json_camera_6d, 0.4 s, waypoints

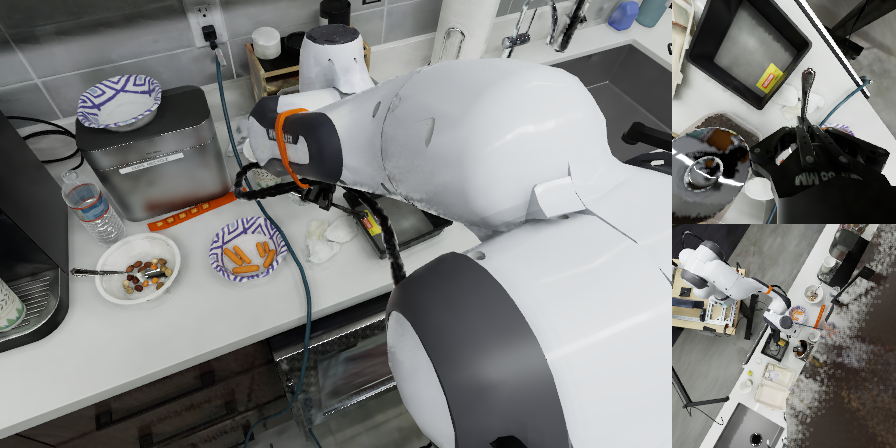R -20 -41 822, -4 58 81, -43 73 -54, 7. Camera 758, 0 -59 -81
{"arm": {"position": [-0.020, -0.041, 0.822], "rotation": [0.903, 0.370, -0.218, -0.427, 0.727, -0.538], "gripper": 0.007}}

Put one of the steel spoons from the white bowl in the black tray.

{"arm": {"position": [0.117, -0.049, 0.883], "rotation": [0.927, 0.375, -0.021, -0.321, 0.762, -0.562], "gripper": 0.000}}
